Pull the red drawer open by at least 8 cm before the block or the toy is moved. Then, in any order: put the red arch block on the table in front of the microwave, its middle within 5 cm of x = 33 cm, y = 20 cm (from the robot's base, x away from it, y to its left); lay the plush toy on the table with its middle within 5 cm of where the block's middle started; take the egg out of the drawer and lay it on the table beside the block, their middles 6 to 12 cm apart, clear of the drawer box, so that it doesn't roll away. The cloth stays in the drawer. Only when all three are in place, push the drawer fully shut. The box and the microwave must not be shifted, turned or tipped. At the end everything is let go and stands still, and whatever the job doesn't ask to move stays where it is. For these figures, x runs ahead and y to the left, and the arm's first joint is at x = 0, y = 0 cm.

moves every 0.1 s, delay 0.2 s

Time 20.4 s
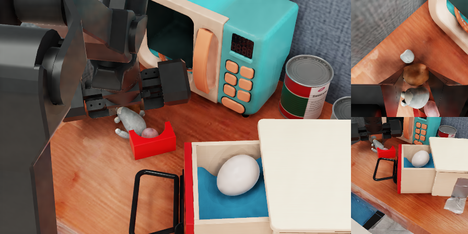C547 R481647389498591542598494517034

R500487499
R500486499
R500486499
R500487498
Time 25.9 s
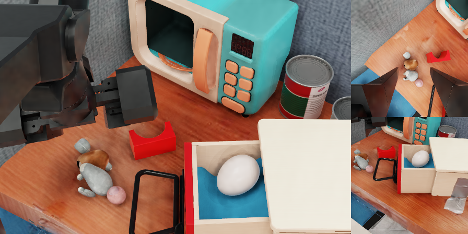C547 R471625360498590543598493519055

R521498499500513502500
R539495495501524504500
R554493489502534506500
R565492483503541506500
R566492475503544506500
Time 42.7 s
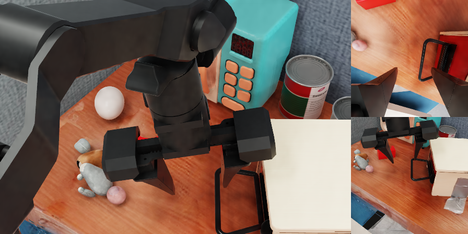C547 R507631340517598497598483505059

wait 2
R499493501501500501500
R495475504504502502500
R490455505507503504500
R486444501509504505500
R485447497509504505500
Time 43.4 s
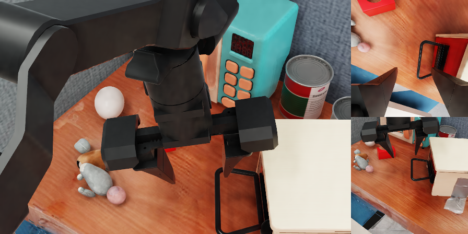C547 R506625342516599501599484502059

R489463497506503503500
R495484498502501502500
R499497499
hold
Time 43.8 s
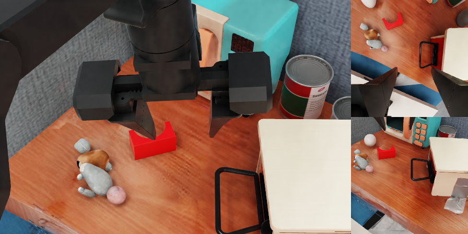C547 R502607341511599509599489496059

hold
hold
hold
hold
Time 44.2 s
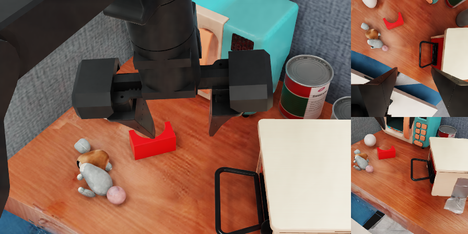C547 R502607341511599509599489496059

hold
hold
hold
hold
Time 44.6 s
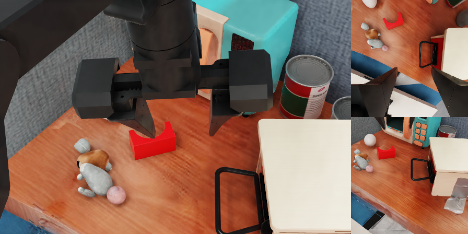C547 R502607341511599509599490496059

hold
hold
hold
hold
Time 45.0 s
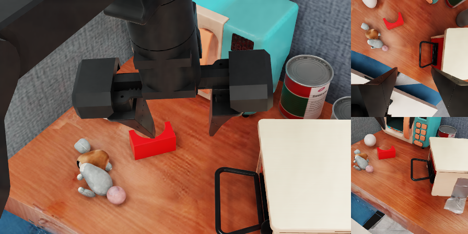C547 R502607341511599509599490496059

hold
hold
hold
hold
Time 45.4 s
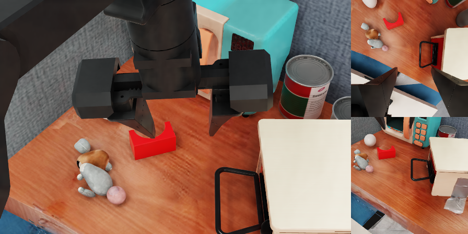C547 R502607341511599509599490496059

done
